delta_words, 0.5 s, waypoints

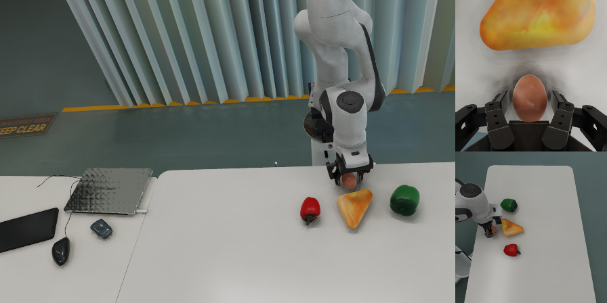R 187 1008 814, 1 100 2, -100 1 -6, 56. Camera 1028, -14 70 70, 98 20 0

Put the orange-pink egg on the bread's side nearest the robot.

R right 3 away 1 tipnear 1 cw 1 open 28
